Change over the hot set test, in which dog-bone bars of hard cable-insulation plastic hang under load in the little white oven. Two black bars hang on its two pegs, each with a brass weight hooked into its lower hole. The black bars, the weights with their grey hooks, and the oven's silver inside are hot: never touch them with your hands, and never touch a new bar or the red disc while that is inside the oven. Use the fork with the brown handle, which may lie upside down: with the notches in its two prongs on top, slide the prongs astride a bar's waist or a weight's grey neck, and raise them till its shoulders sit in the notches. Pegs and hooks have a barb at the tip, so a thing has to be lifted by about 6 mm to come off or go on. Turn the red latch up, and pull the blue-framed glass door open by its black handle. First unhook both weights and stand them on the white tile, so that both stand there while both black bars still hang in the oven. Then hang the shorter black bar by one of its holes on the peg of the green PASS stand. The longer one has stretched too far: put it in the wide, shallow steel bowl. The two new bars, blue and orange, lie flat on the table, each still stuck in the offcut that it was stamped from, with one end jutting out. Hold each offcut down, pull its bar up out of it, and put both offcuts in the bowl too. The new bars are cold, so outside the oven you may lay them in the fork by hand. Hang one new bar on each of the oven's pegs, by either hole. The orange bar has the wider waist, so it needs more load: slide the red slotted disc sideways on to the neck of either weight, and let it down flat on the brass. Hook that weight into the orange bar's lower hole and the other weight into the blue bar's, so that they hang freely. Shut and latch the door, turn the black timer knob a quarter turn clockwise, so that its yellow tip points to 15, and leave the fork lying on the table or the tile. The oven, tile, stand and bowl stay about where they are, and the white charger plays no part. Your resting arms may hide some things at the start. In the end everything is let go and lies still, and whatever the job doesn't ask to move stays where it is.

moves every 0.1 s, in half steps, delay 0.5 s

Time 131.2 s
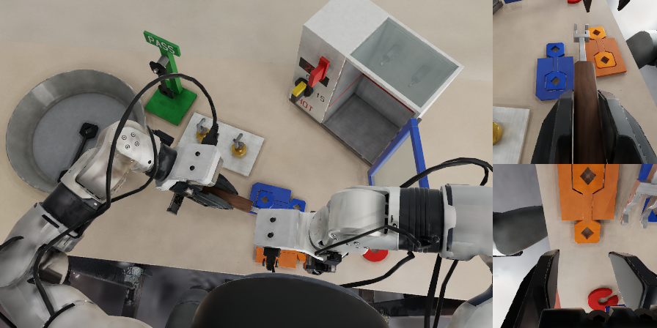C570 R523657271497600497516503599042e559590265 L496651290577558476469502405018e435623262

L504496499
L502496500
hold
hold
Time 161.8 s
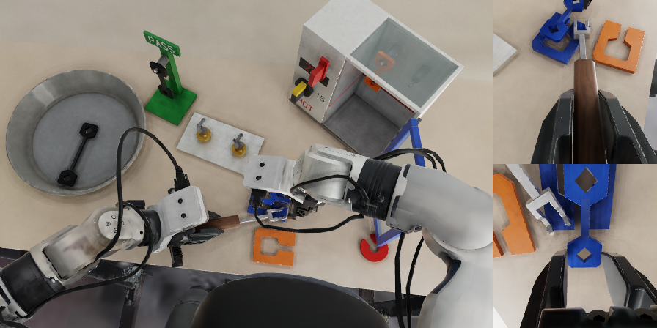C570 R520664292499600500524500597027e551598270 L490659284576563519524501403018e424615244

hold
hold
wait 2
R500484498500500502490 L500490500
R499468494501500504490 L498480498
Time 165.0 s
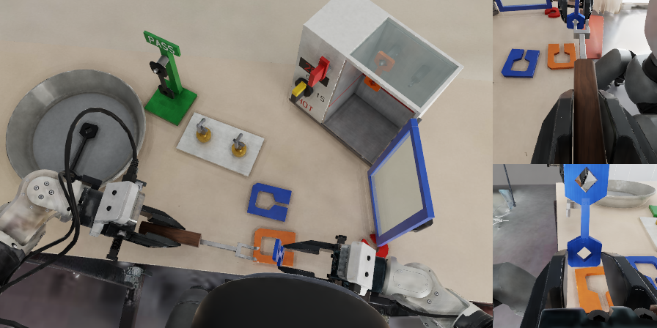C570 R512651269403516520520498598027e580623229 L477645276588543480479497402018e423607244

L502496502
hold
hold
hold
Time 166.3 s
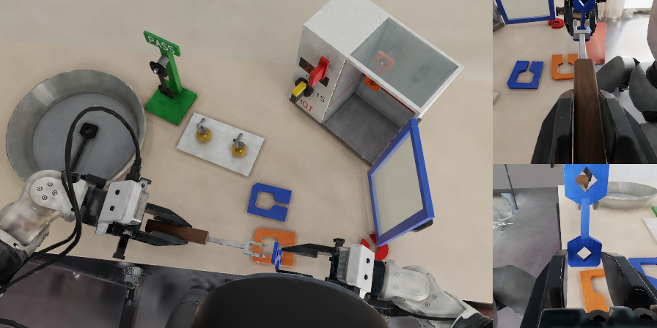C570 R511651268403514520520499598027e580624229 L481643276590539482480501402018e423607245

L510504496
L513504496501502504490
L511502496
L506504497
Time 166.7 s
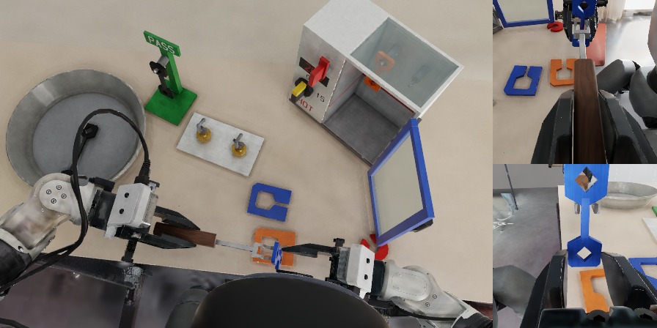C570 R511651268403514520520499598027e580624229 L483643275590539482480500402018e423607245

L500504498
hold
hold
L502494498502498502490
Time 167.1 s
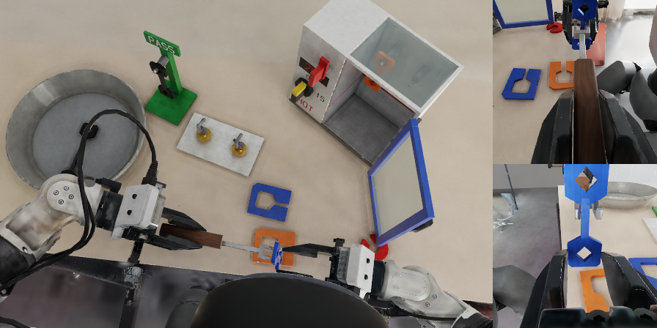C570 R511651268403514520520499598027e580624229 L485643275590540481480500402018e424607245

L501486496
L504484497
L505484503
L503492504
L502494502
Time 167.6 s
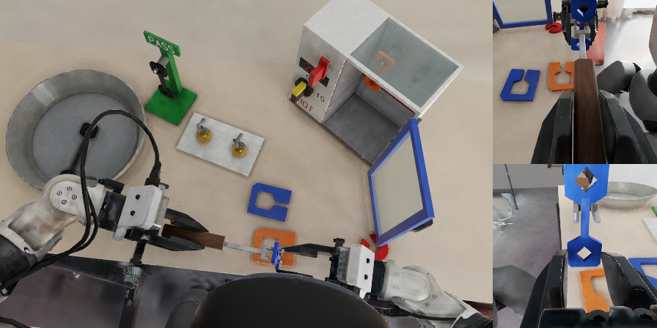C570 R511651268403514520520499598027e580624229 L486643275590540481479500402018e424607245

L502496502
L500496502
hold
hold
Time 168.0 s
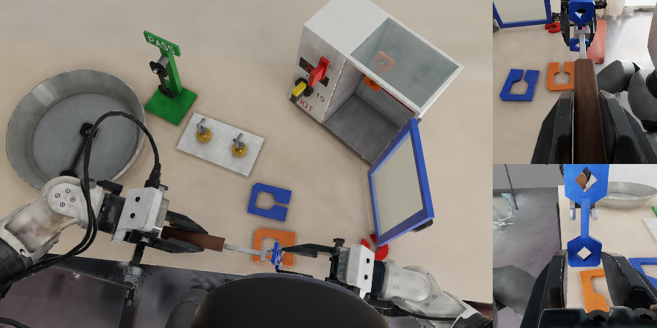C570 R511651268403514520520499598027e580624229 L486642274589542482480500402018e423604245

hold
hold
hold
R500500500500500500519
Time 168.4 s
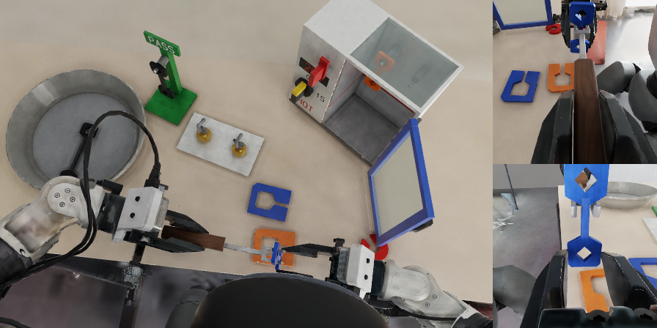C570 R511651268403514520520499598027e580624229 L486641274589541482480500402018e423603245

R500500500500500500519
R500500500500500500516
hold
hold
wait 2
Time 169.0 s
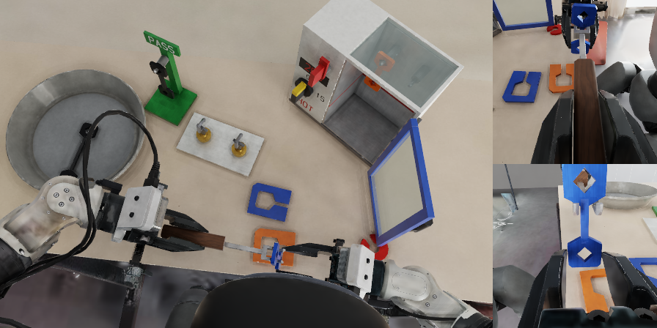C570 R511651268403514520520499598036e580624229 L486641274590541483481501402018e423603245

hold
hold
hold
hold
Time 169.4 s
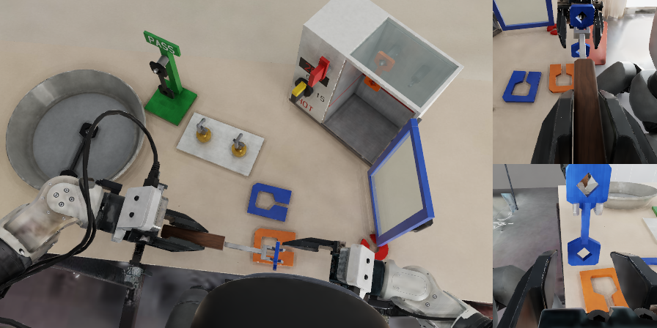C570 R511651268403514520520499598045e580624229 L486641274590541483481501402018e423603245

hold
hold
hold
hold
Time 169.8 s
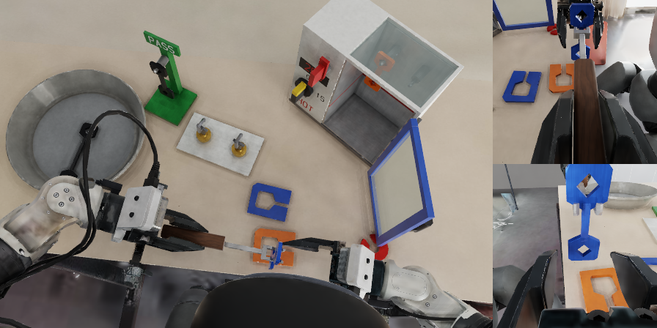C570 R511651268403514520520499598045e580624229 L486641274590541483481501402018e423603245

hold
hold
hold
hold
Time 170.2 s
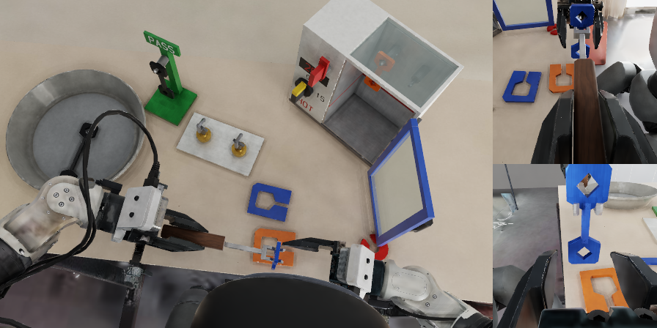C570 R511651268403514520520499598045e580623228 L486641274590541483481501402018e423603245

R522496496 L496498501
R543494491 L490494502
R557496490497512496500 L497496509500494500490
R555498491495522497500 L509496515502490500490
R549506490493540493500 L533502527500478500490
R543510491493552493500 L551506536500468500490
R552516485492558487506 L568512543498456500490
R560516484492558487506 L574516544494452501490
R579514487491558485508 L577512548494450503490
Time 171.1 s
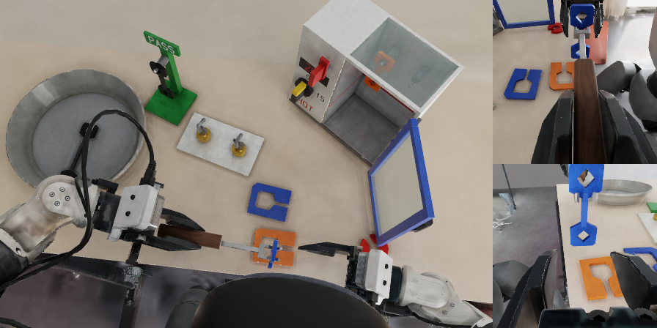C570 R518651266404516523523501597045e581620225 L485641275590541484482500402018e423603245

R590514491491556485505 L577512546492450503490
R588512503491556485506 L574510544491450506490
R580514515491558485500 L574506542491450506490
R561514526490560488500 L567498537491454508490
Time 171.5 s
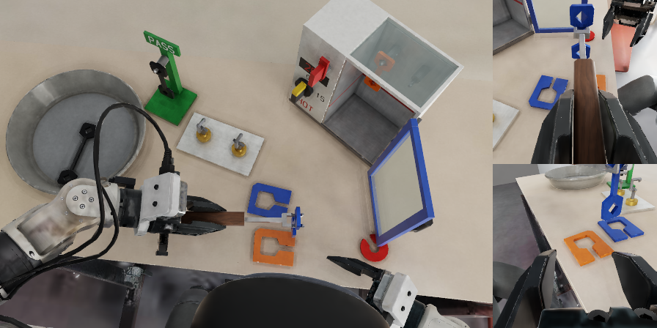C570 R527654263417523551554507584049e583614217 L494640283592540504503504400018e424606247

R548514530488562488500 L563494534493458509490
R532514531488558490500 L558480529495464509490
R521514531488554492500 L559470526497466509490
R514512524489542494505e494530487 L552462518497476507490
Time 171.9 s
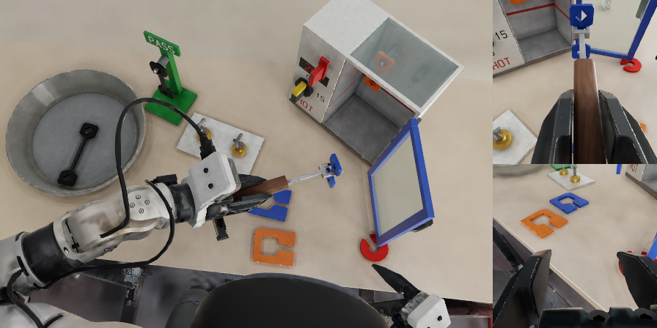C570 R541656263443533575580506559057e583608213 L509638294587538532534502406018e430618256

R509510517491532495505e494528487 L548456508499484506490
R508506509495518495500 L539470512499486506490
R503502504497506496500 L543480513500488502490
R502502498 L535496516500486502490
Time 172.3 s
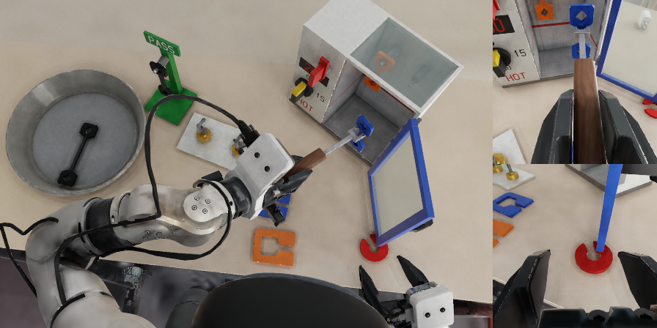C570 R549658269474539588596503527058e583608212 L521633301576540552556500417018e445624271

L531494517504488501490
R499502496 L519492515506492501490
R499502496 L510490510508496501490e518504501
R499502496 L505488505508500499490e512504500
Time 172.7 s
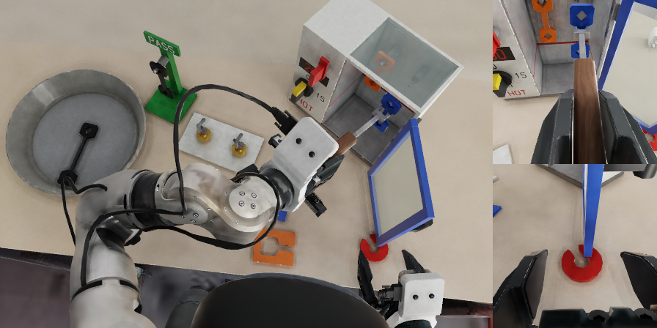C570 R550659273492543590600502508062e582612210 L530627303569542559565500424018e458621279

L505486503508500499490
L505484505508500499490
L505488503508500499490
L504490501506500499490
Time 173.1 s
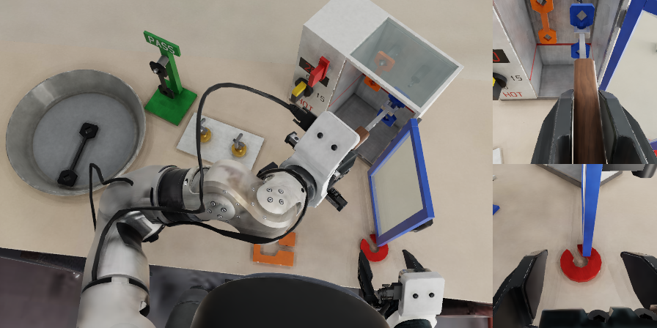C570 R550659273492544589600502507062e582612210 L534628304565544562569499428018e464621281

L504494499
L504496497
hold
hold
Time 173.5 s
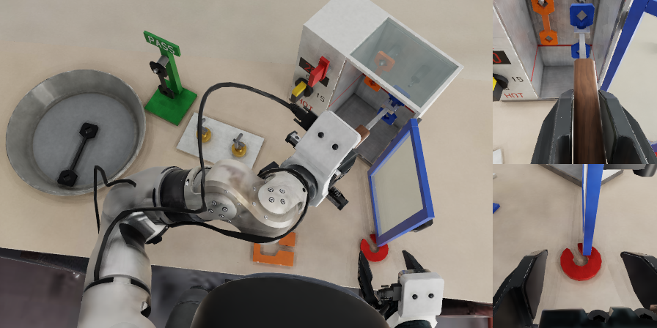C570 R550659272492544589600502508062e582612210 L534628305565544562570500428018e465622280

hold
hold
L505500503
L511502506500496500490
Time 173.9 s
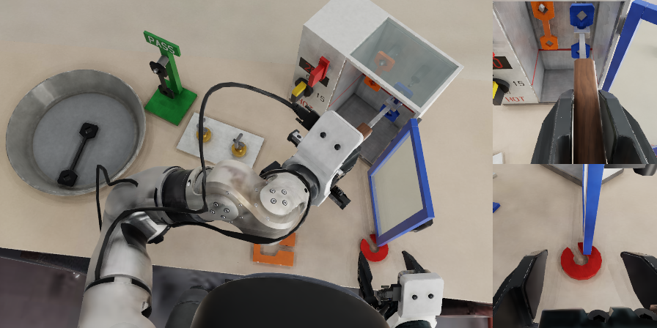C570 R550659272492545589600502508062e582612210 L534626305565542563570501428018e466622281

L514504508
L511504506
L503502506
L501502504
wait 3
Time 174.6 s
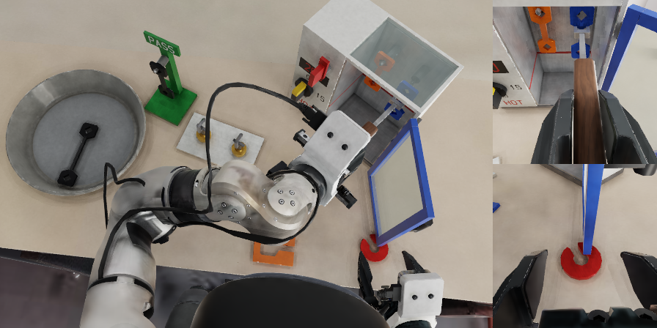C570 R550659272492545589600502508062e582612210 L536626305564542564570502429018e468622281

hold
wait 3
L502500502500498500490
L507500503
L509500503500496500490
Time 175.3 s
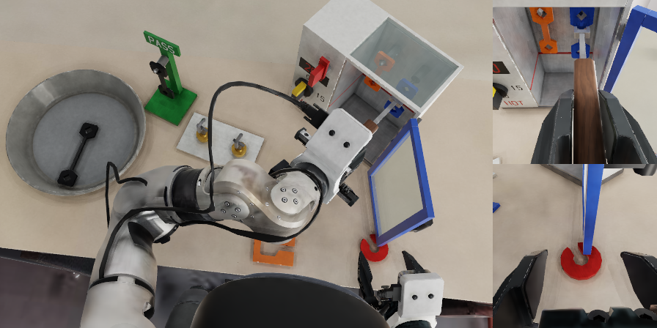C570 R550659272492545589600502508062e582612210 L537626306563542565571502430018e469622281

L509500503
L509500503500496500490
L509500503
L505500503
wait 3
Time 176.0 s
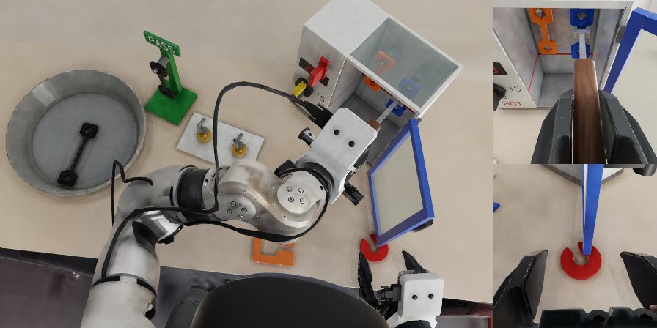C570 R550659272492545589600502508062e582612210 L538627307562542566572501431018e470622281

hold
L504498501502498500490
L507498503
L509498505500496500490
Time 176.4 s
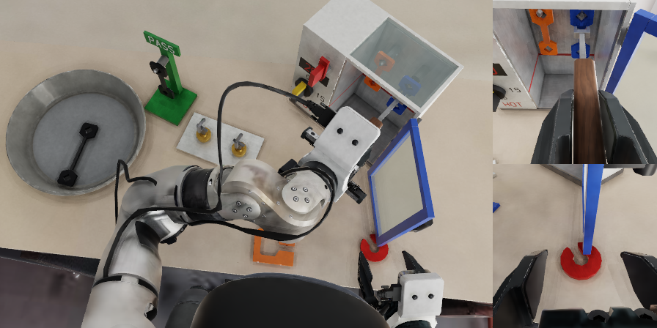C570 R550659272492545589600502508062e582612210 L538627307561542567573501432018e471622281

L509500505
L507500507500494500490
L507500505
L505500503
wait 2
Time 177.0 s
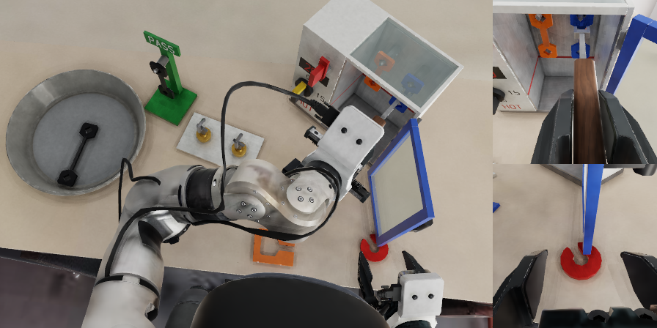C570 R550659272492545589600502508062e582612210 L540626308561542568574502433018e472621281

hold
L498506502500502500490
L498514502
L496518503500504500490
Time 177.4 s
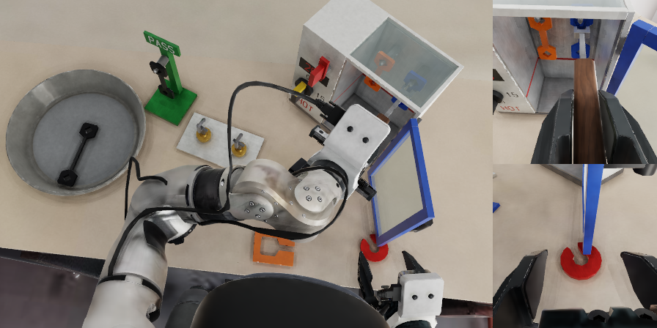C570 R550659272492545589600502508062e582612210 L541626308559542569575502434018e474621281

L496520501500506500490
L496518503500506500490
L498518500498506500490
L498516498
L498512498
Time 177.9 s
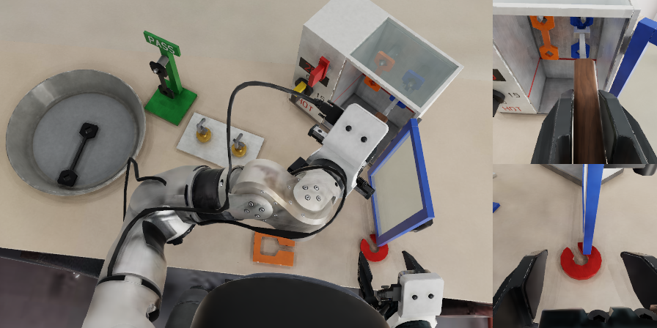C570 R550659272492545589600502508062e582612210 L540627309559541569575502434018e473622281

L498508498
L500504498
L500504498
L498504498
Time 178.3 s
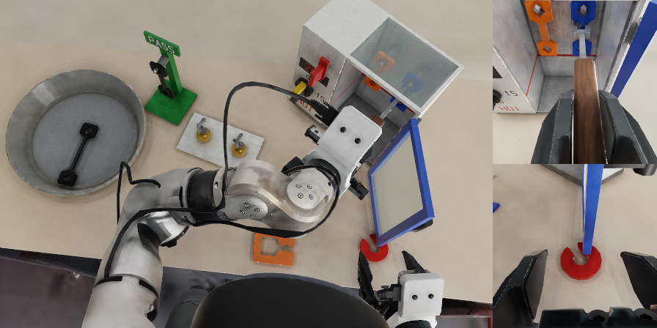C570 R550659272492545589600502508062e582612210 L540630309561541567573502432018e471623280

L498504498
hold
hold
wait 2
R499512506502498498500
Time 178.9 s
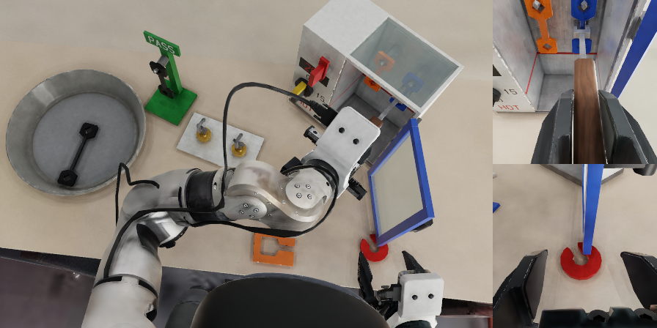C570 R550659272492545589600502508062e582612210 L540631310561542567573502432018e471623280

R496520513
R496526515
R496524511
R497516507
R497514507
R497514507
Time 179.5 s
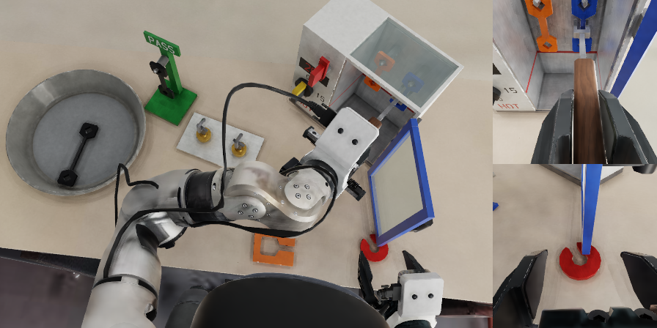C570 R550660273492544589600501508062e582613210 L540631309562542567573502432018e471623280

R497516507500500498500
R499516506
R499512506
R499506504
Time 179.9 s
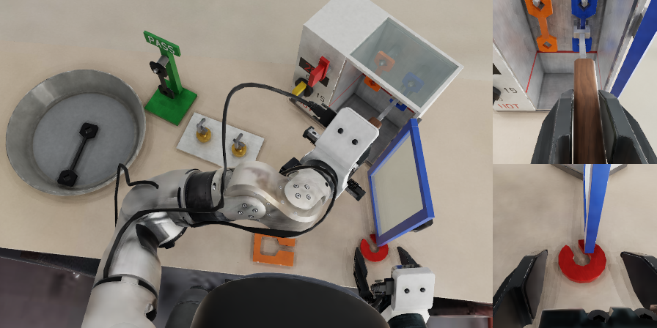C570 R550664275492544589600500508062e581617210 L540631309562542567573502432018e471623280

hold
R496500503
R496498503
hold
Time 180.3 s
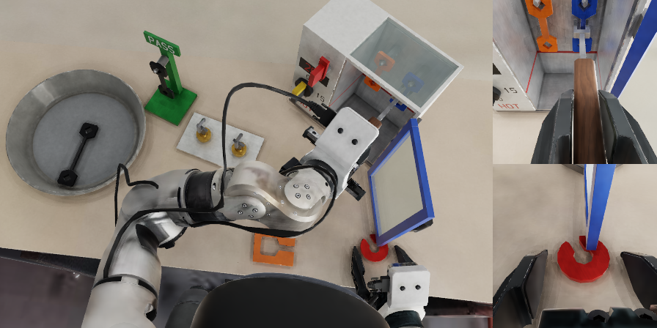C570 R550666275493544589600500508062e580619211 L540631309562542567573502432018e471623280

R498500502
R498502502
hold
hold
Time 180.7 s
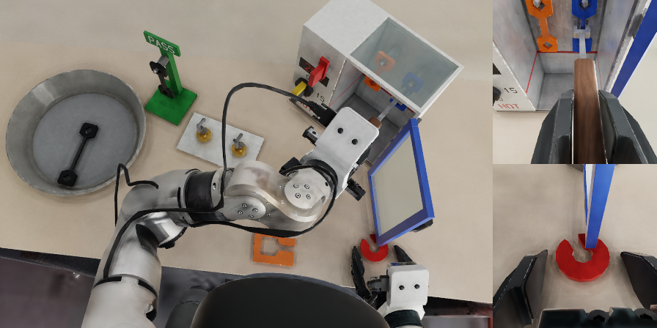C570 R550667276493545589600499508062e580620211 L540631309562542567573502432018e471623280

hold
hold
R500502498500500500460
R500502498500500500460
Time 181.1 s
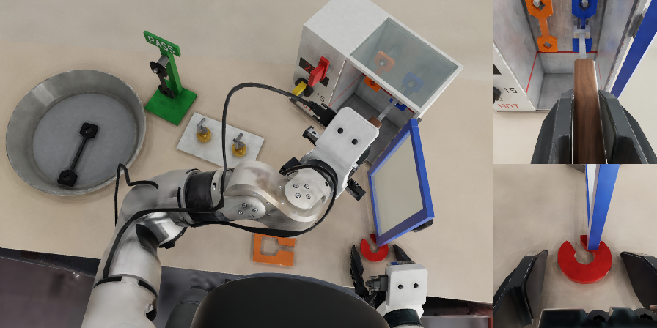C570 R550667276493544589600500508062e580620211 L540631309562542567573502432018e471623280

R500502498500500500460
R500502498498500500460
R500502498498500500460
R500502498498500500460
